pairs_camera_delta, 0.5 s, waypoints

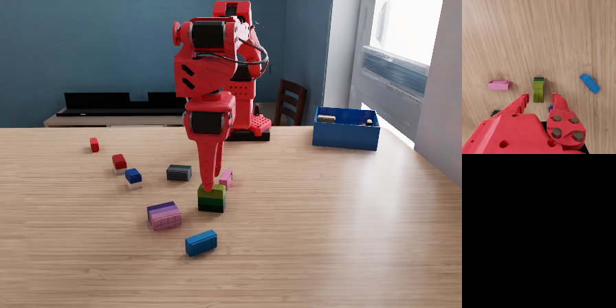R -22 22 438, 1 91 41, -19 40 -90, 30. Camera 238, 0 -92 -38

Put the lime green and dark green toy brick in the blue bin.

position x=-2 y=+15 z=+4 rotation rx=-0.3 ry=+0.9 rz=+0.5 grip=-8
